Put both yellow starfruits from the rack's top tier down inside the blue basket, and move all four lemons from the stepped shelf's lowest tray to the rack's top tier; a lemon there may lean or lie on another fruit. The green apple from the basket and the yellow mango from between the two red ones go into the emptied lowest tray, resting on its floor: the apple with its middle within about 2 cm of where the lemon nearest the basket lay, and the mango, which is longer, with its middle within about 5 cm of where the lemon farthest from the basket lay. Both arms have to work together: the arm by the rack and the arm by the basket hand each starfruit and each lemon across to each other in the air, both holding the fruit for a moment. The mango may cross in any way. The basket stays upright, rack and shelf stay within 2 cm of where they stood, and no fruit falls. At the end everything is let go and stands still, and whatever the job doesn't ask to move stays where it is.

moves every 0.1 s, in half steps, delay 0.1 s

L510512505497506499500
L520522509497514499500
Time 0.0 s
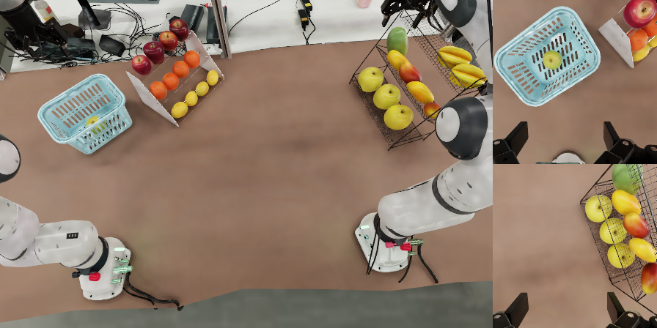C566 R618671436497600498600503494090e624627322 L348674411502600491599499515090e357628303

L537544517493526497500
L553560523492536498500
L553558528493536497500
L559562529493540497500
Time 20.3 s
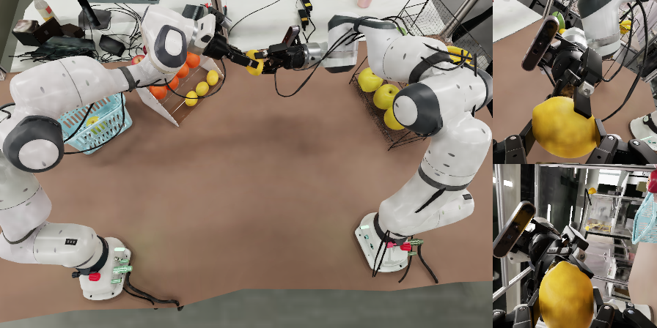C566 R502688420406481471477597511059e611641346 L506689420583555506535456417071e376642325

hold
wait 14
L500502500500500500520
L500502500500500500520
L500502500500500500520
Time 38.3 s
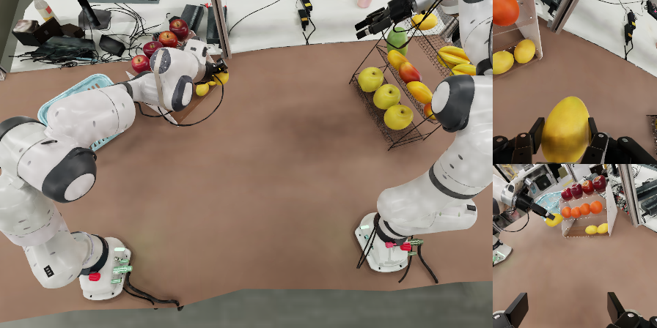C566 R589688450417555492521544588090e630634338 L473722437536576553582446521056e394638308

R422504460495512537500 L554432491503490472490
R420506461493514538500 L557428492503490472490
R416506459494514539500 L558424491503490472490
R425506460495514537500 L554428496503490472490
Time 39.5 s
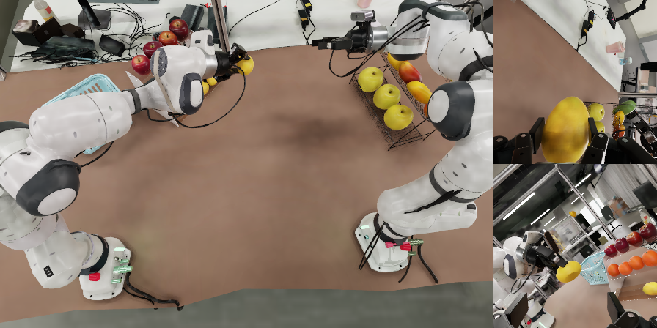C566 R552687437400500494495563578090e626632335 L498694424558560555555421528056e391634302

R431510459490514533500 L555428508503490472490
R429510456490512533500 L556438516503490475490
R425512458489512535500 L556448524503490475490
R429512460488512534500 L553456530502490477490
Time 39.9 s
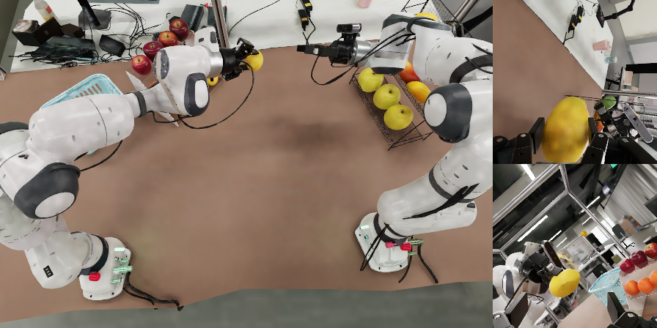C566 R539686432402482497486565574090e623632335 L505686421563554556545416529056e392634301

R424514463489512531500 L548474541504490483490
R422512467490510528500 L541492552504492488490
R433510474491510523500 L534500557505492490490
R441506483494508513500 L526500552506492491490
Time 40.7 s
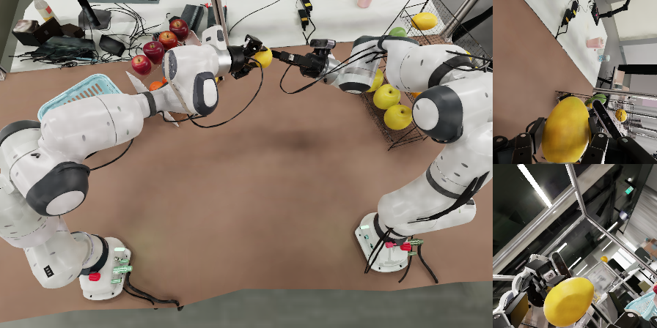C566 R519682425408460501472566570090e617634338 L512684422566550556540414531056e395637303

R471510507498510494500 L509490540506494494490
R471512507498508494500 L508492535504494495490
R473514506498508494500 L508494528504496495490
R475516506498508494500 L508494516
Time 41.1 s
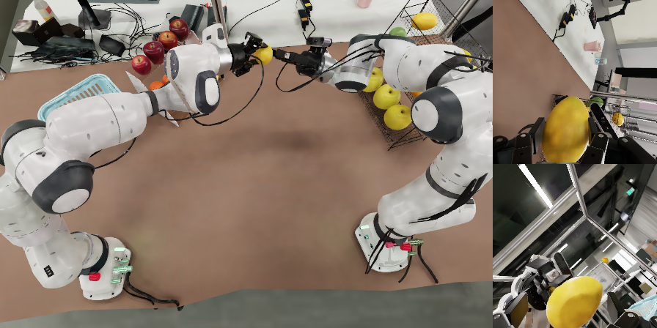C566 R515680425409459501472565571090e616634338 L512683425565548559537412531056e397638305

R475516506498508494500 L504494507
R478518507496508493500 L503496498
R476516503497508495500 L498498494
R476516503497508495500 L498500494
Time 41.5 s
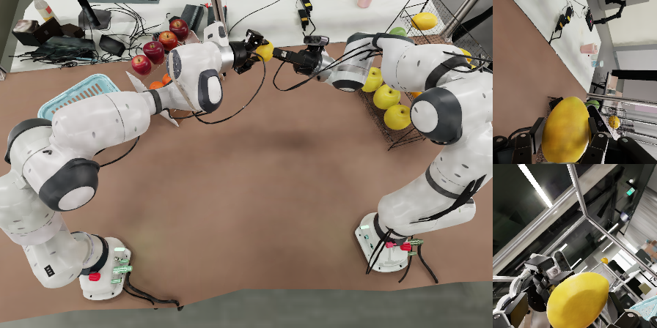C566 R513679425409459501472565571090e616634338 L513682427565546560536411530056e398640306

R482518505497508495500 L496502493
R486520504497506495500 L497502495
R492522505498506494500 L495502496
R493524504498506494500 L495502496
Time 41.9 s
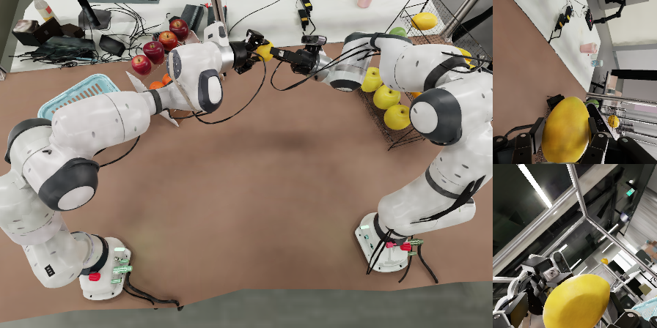C566 R511678425409459502472565571090e615634338 L514682427566546560535411530056e398640307

R493524504496506493500 L495502496
R493524504496506493500 L495502496
R495520503497506495500 L496502493
R498516501498504497500 L496502493
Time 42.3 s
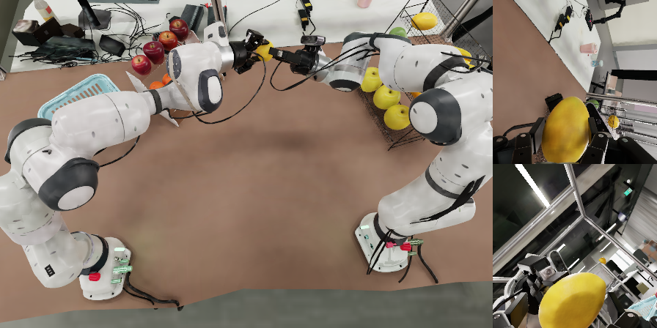C566 R510680426408461503474566571090e615634338 L514682427566546560535411530056e398640307

R503510498 L496502493
R506508498 L497500495
R506504498 L497498495
R505500497 L497496495
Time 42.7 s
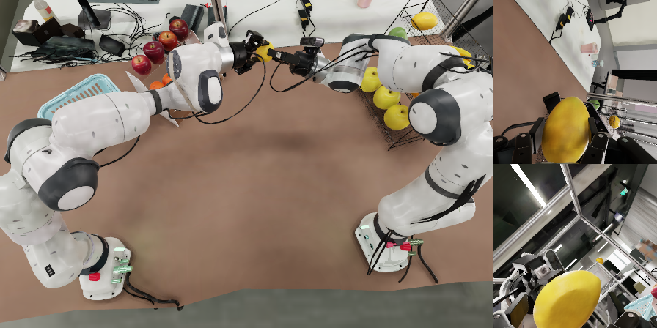C566 R510682426408462505476567570090e615634338 L513683427565547560536412530056e398640307

R502496496 L498498497
R501494494
R501494494
R502494496
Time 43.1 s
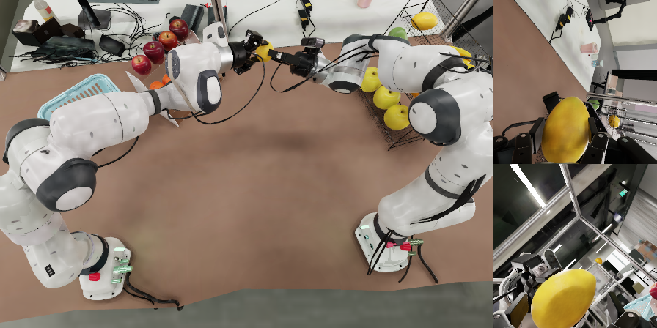C566 R510682426408462505476567570090e615634338 L513682427565547560536412530056e397639306

R502494496
R502496496
R502498496
hold
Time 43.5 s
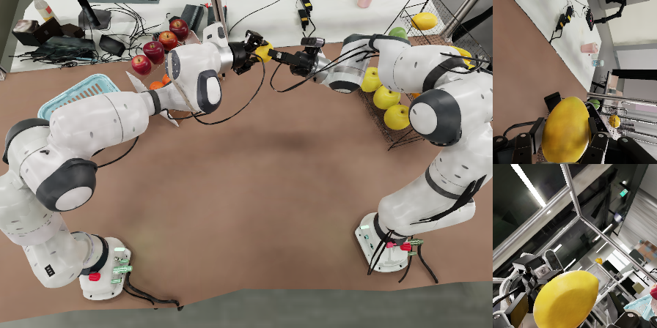C566 R510681426408462505476567571090e615634337 L513683427565547559536412530056e397639306

hold
hold
R500500500500500500460
R500500500500500500460
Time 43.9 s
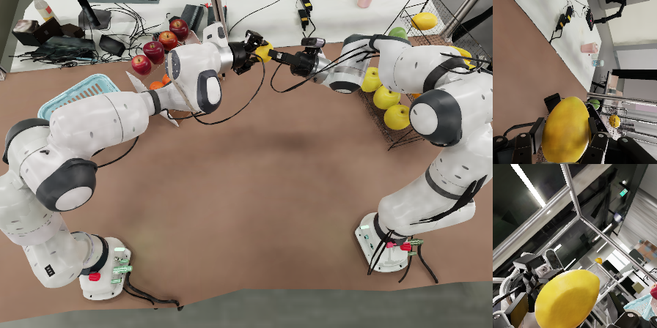C566 R510681426408462505476567571089e615634337 L513683427565547559536412530056e397639306

R500498500500500500460
R500498500500500500460
R498500501500500500460
R498500501500500500460
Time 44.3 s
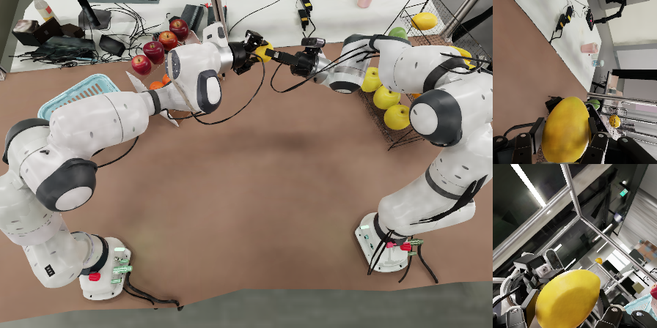C566 R510681426408462505476567571070e615634337 L513683427565547559536412530056e397639306

R498500501500500500460
hold
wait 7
L502500499500500500524
L502500499500500500524
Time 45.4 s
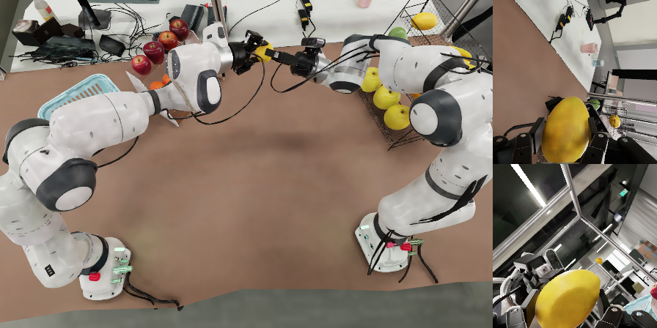C566 R510681426408462505476567571070e615634337 L513683427565547559536412530056e397639306

L502500499500500500524
L501498502500500500518
L498496504500498500509
L498496504
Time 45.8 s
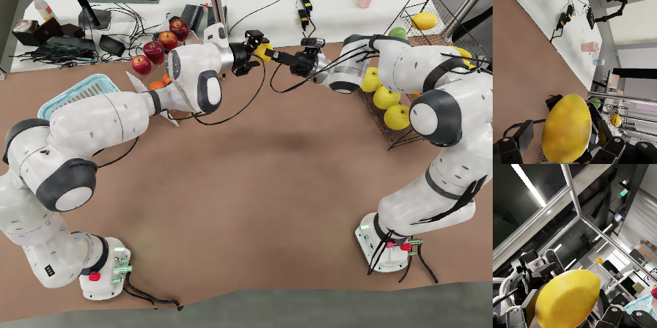C566 R510681426408462505476567571070e615634337 L513683426566547559537412530080e397639306

L498496504
L498498504
hold
hold
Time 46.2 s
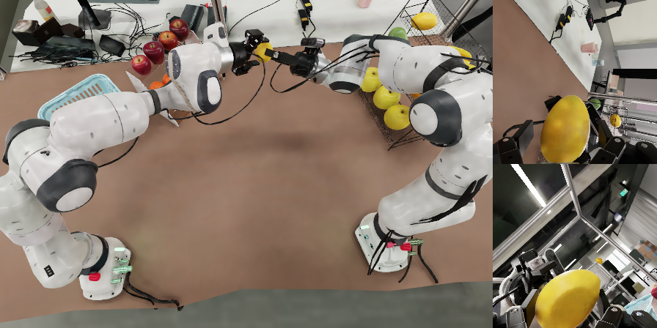C566 R510681426408462505476567571070e615634337 L513682426565547559537412529080e398639306

hold
hold
R511504502 L494496494
R523508502 L487490487
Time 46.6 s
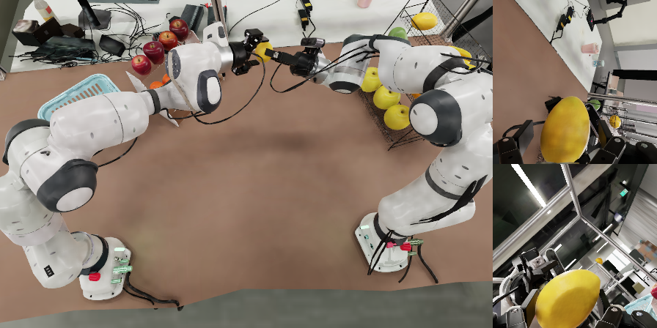C566 R510681426408462505476567571070e615634337 L513682426565547560536412530080e397639306

R539514501 L474484478
R551520498502500499490 L459480469
R567520493508496490490 L432496468497500507510
R576518489515492483490 L407514470493500512510
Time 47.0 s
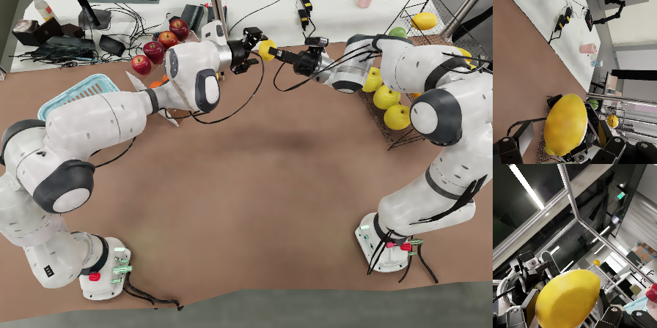C566 R514683428408463507478567571070e616634337 L512680426565547560536412530081e396638304

R574512486518490479490 L402524473493500514508
R575502487523490476490 L394534475491502515500
R571498488523488473490 L394540475491502515500
R569498489525488472490 L392544477492502517500
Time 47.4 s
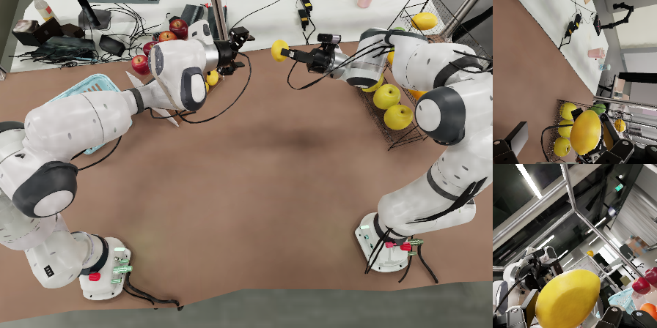C566 R525685430404471503483563576070e619633336 L500682425562552559539415534090e390633301

R570500491525488469490 L389544479493502519500
R569502493525488469490 L389544479493504519500
R571506495524488468490 L389542479493504519500
R573506498524488468490 L391542478493504519500
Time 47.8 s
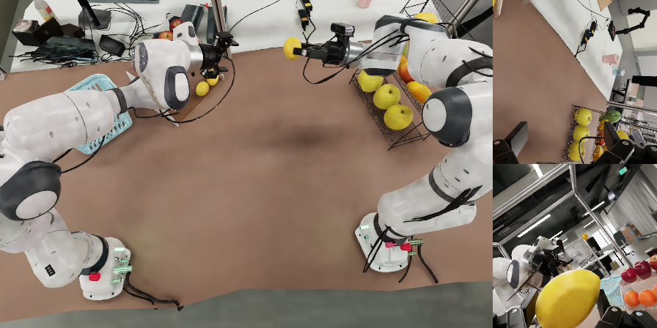C566 R535684430401485497489555582070e621631333 L486688425558559557544419539090e383630298

R573508498523488466490 L391542478495506518500
R572510501523488466490 L393540478495506518500
R574510500523488466490 L395540477495506518500
R575510502523486466490 L395538477495506518500
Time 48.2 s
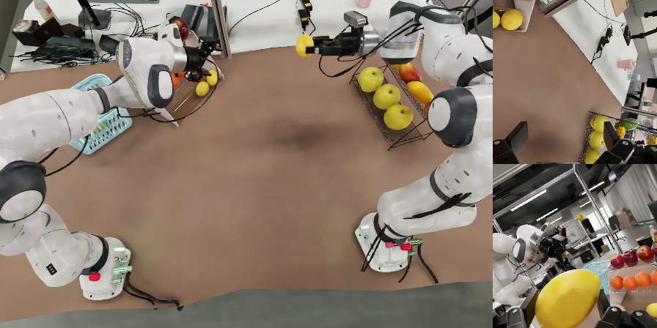C566 R546684432400500492493547588070e624630331 L471694425553566554550425543090e378628296

R576510504523486466490 L396538479495506518500
R578510502523486466490 L396538479495506518500
R579510501523486466490 L398538478495506518500
R581510500523484466490 L398538478494506516500
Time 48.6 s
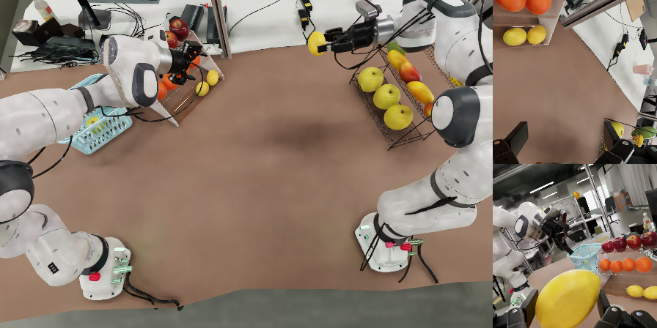C566 R556684434402517489497537593070e625630330 L457699425547572551555431547090e373626294

R583508499522484467490 L401536478494506516500
R584508498522482467490 L401536478495506515500
R585508500520482468490 L401534478496506517500
R587508499520482468490 L402536477496506517500
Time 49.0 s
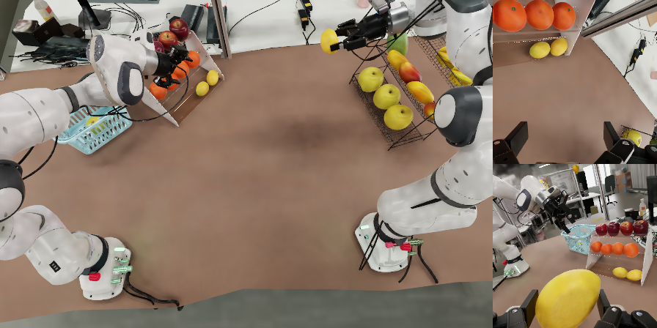C566 R567684436407534488497527596070e627630329 L443705425541578548559437551090e369626292

R588510500519482466490 L403534479495506515500
R589510502519482466490 L405534478495508515500
R590510504517482468490 L404534481495508515500
R591510505517482468490 L404534481495508515500
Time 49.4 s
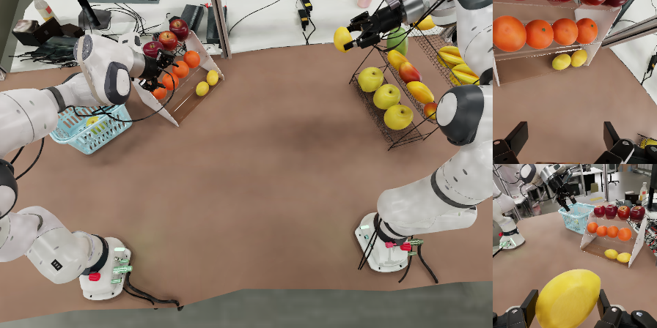C566 R578684437414549488495516599070e628630329 L428711425535582544563444554090e365625291

R593512504516482466490 L407532481495508515500
R595512508516482466490 L407532481495508515500
R596512509513480465490 L409532480495508515500
R596512509513480465490 L409532480495508515500
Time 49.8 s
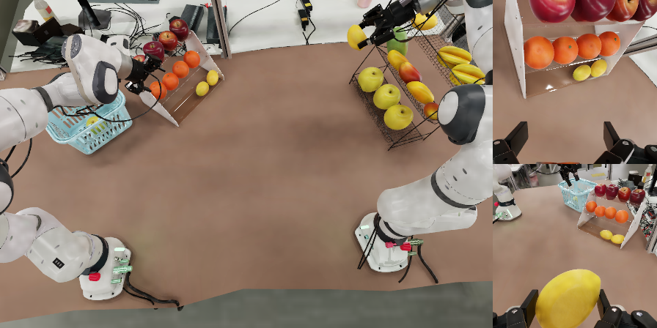C566 R590684439423563489492507599070e629630329 L414716425529587541566451557090e363625290

R599514513513480465490 L409532480495508515500
R601514513513482465490 L410532482495508515500
R602512515512482466490 L410532482495508515500
R604510514512482466490 L411532484494508513500
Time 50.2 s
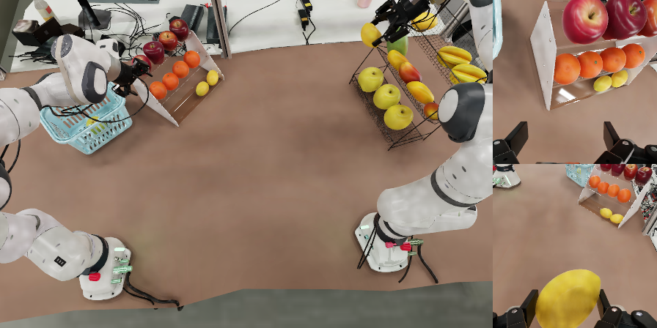C566 R603684441436576491486500599070e629630330 L399722424522590537569458559090e361625290

R607510515511480465490 L411532484494508513500
R607510515511480465490 L412534485494508513500
R608510516511480465490 L413534487494508516500
R611508517509482466490 L414536489494508516500
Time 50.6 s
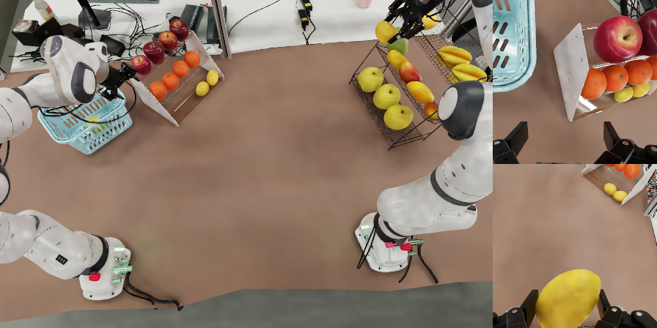C566 R616684444449586494478494597070e630631331 L385726423516593533571465561090e360625291

R612508519508482464490 L414538491494508516500
R613508520508484464490 L413540494493508514500
R612508523508484464490 L414542496493508514500
R613506527509484466490 L412542497493508514500
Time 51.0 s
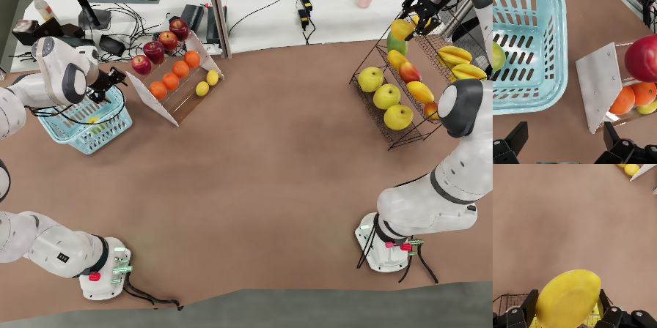C566 R630683446464593496470492595070e631631333 L371731421510595529573473563090e359625292

R615506531509484466490 L413540499494508516500
R618506531509484466490 L415540500494508516500
R618506531508484464490 L414538503493508514500
R616506532508484464490 L414540503493508514500
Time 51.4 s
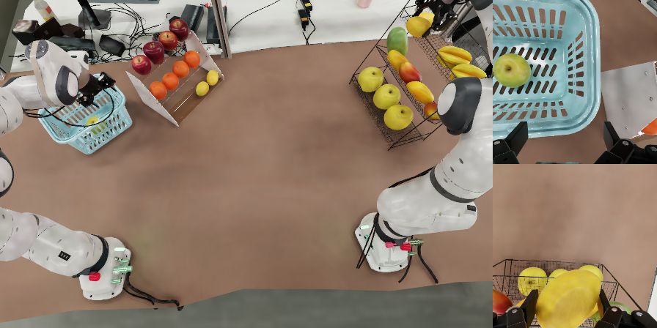C566 R644683449480598500463492592070e631632335 L357737420503597525574481565090e359626295

R615506531506484465490 L412540504493508514500
R612506530506484468490 L416538506493508514500
R601518528503488472490 L419546507493508514500
R590528525503490475490 L423552506493510514500
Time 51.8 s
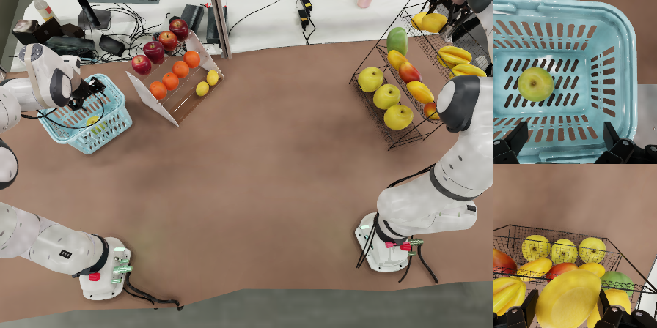C566 R659682453495600505455494589069e632633336 L343742419496598521574488566090e359627298

R574534519500492478490 L434552509493510512500
R551534513499494484490 L437560509496510512500
R534534504498494489490 L437564512496508512500
R525530498496496493490 L445560514498508511500
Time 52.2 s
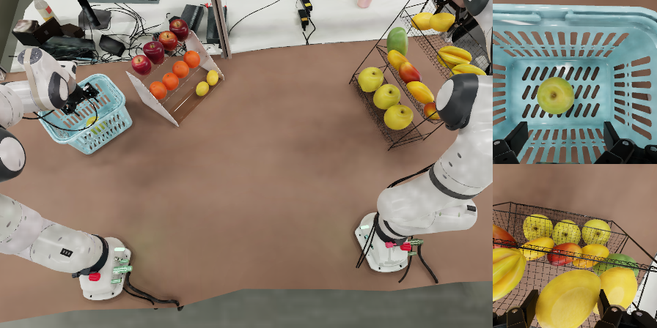C566 R666685457503600507452495588069e633634338 L332749417491598517574496567090e359629304

R520524494497496495490 L459570514498510508500
R520518494497498495490 L472576516502510506500
R520516494497498495490 L483576514502510503500
R519514493497498495490 L493568514504508502500
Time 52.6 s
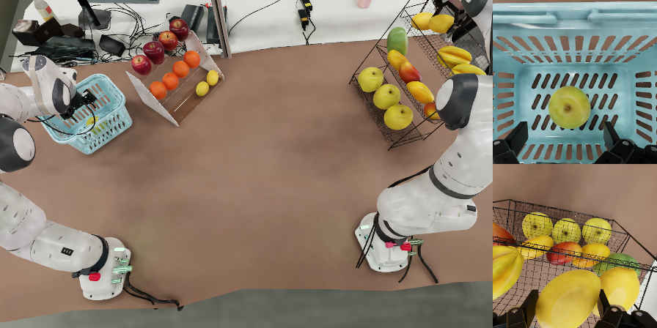C566 R667687457503600507451496587069e633634338 L325758416486598514574501567090e360631310

R519514493497498495490 L502560511503508501500
R519514493497498495490 L508550512503508498500
R516512495 L511544510505508497500
R511508495 L511538510505508497500
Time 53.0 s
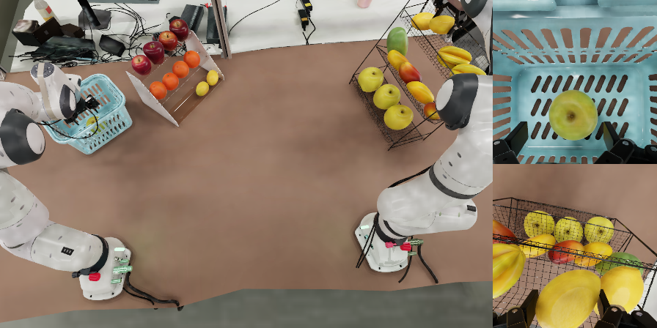C566 R668688456504600506451497587069e633634338 L324766416484598513574503567090e361634316

R506504498 L511534510505508497500
L512532507504508495500
L512530507504508495500
L512530507504508495500
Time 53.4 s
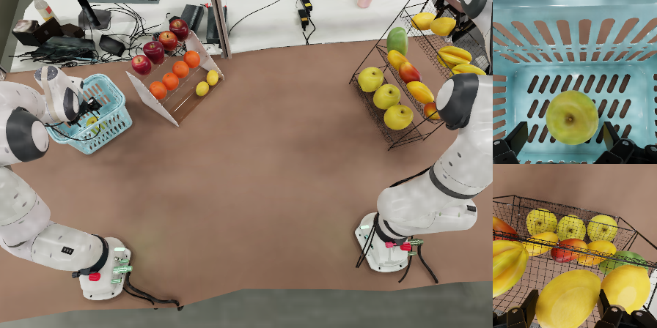C566 R670689456505600505450498587069e633634338 L324770417484598513574503567090e362636318

L510526508505508497500
L510520508505508497500
L510516508505508497500
L512512507506508494500
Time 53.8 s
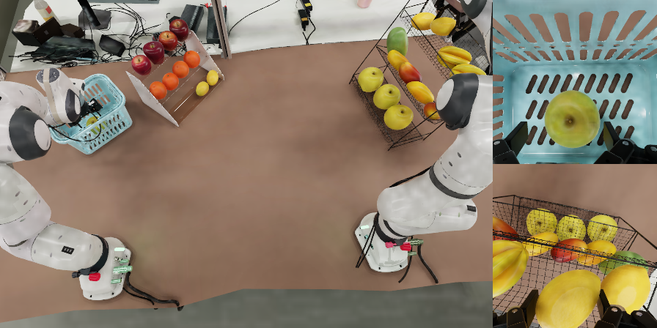C566 R670689456505600505450498587069e633634338 L323772417484598513575503566090e362637320

L512510507506508494500
L512510507507508496500
L509510503503506498500
L507508500
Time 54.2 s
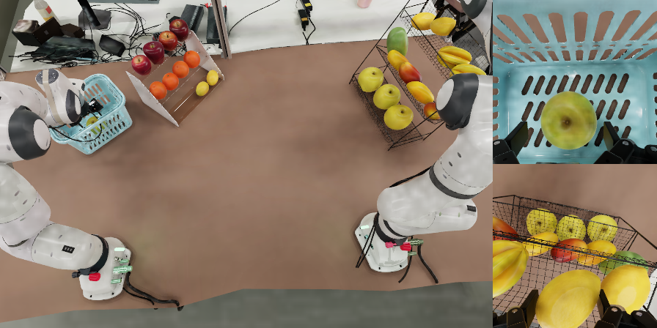C566 R670689456505600505450498587069e633634338 L324773417486598515576501565090e361637320

L504504500
hold
hold
hold
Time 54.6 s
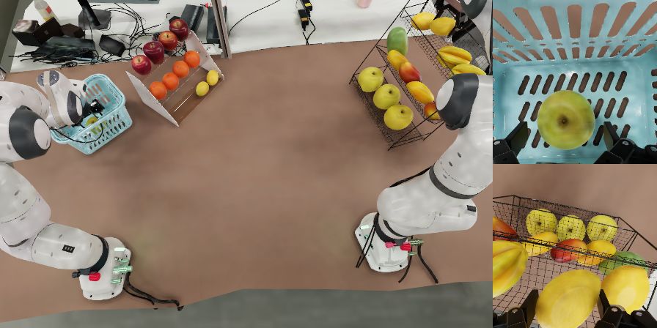C566 R669689456505600505450498587069e633634338 L325774418486598516577500564090e361637320

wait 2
R502498499502496499490 L501506497
R502498496503490498490 L500514496
R503508493503486498490 L498526497
R502518489504486500490 L496538498
R500532486503490501490 L496544500
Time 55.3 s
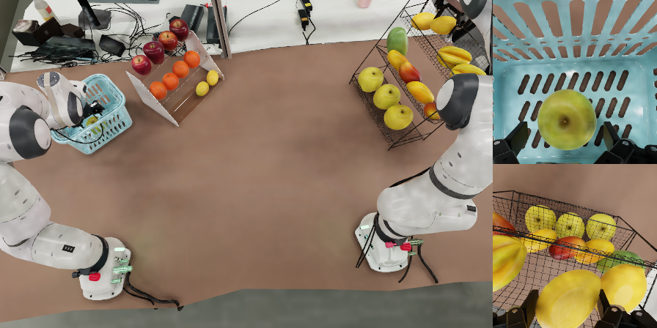C566 R670689457506600507447497585069e633634338 L325775417487598516577500564090e361638321

R497540485503494501490 L495546503
R495534484 L496536505
R492532484 L497530507
R494528483 L497526509
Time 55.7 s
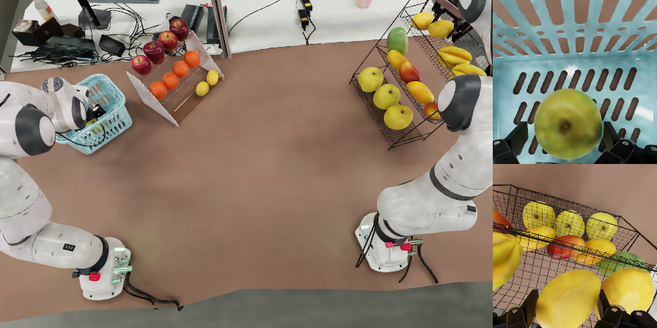C566 R670693457506599509445496583069e633633336 L324781416487598515577500564090e361640324

R495524484 L498522511
R495522484 L496518512
R496522486 L497516514
R496518486 L497512514
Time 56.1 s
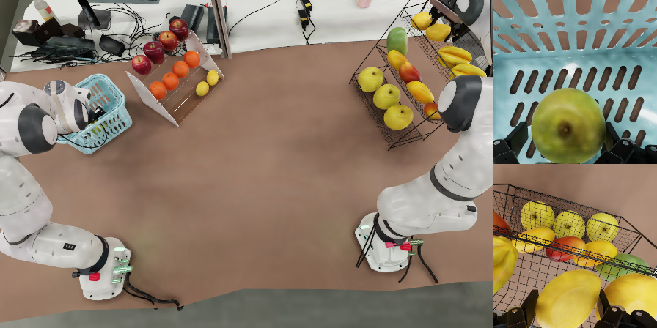C566 R670697457506599509444496583069e633633336 L324784416487598515577500564090e361641326

R497518485 L497508514
R497518485 L497504514
R497514485 L497502514
R496510486 L497502514
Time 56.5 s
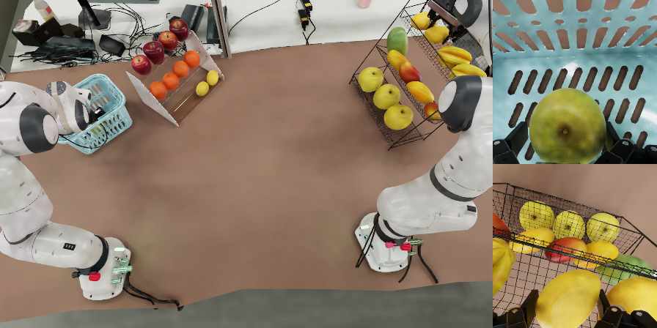C566 R670699457506599509444496583069e633633336 L324785416487598515577500564090e361642327

R496506486 L498502511
R496504486 L500504507
R496504486 L499502503
R497504488
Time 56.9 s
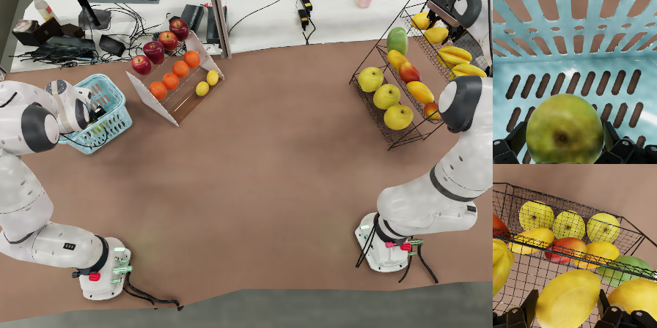C566 R670699457506599509444496583069e633633335 L324785418486598516577500564090e361643328

R497504488
R498504489
R497504492 L502498496
R500504496 L502498496
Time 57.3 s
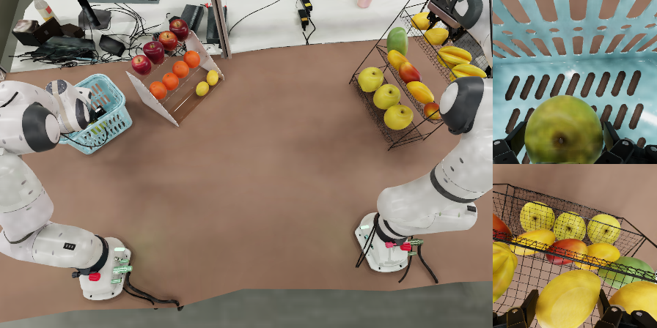C566 R670699456505599509444495583069e632632334 L324786418486598516577500564090e361643328

R499504498 L502498496
R500504500 L502498496
R501504502 L502498496
R501504502
R501504502
R501504502
R501504502
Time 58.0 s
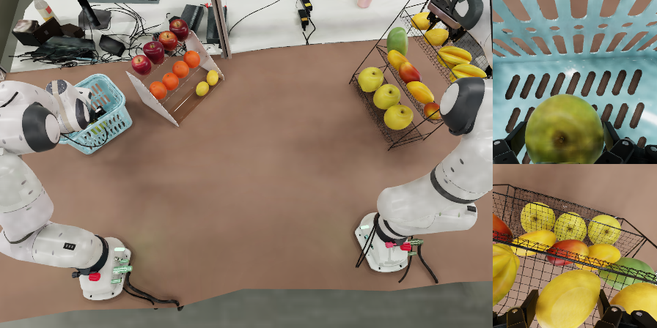C566 R670699455505599509444495583069e632632333 L324786418486598515577501564090e361643328

R501504502
R501504502
R501504502
R501504502
R501504502
R501504502
R501504502
R501504502
R501504502
R501504502
R501504502497500499515 L501502497500500500460
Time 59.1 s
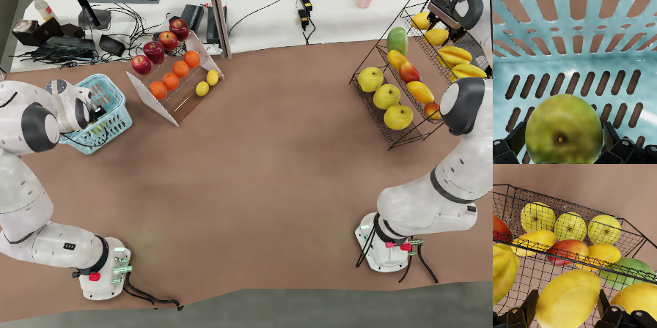C566 R670699455505599509444495583069e632632333 L324785418486598516577500564090e361643328

R501504502497500499515 L501502497500500500460
R501504502497500499515 L501502497500500500460
R499500503498500501509 L501502497500500500460
R499492503 L501502497500500500460
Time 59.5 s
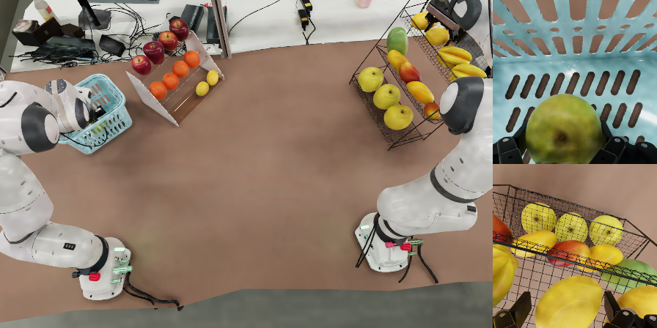C566 R670702455505600508444497583084e632632334 L324785418486598516577500564080e361643328

R499482503 L501504497500500500460
R499480503 L499504498500500500460
R498484501 L499504498
R499490498
